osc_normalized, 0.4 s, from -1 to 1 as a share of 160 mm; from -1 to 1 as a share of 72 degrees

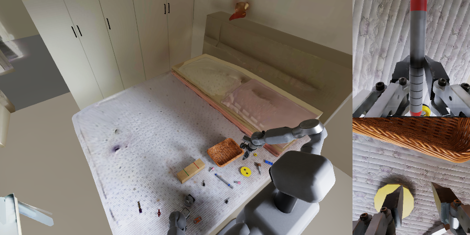R 382 -443 109, 7 2 -100, 32 -95 0, 39. L 288 296 47, 5 -16 -99, -97 -26 -1, 17. Camera 41 520 1495, 56 -40 -73, -58 -81 0

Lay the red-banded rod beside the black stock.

[-0.080, -0.213, -0.012, -0.006, 0.009, 0.016, 0.10, 0.006, -0.225, -0.002, -0.004, 0.000, 0.061, 1.00]
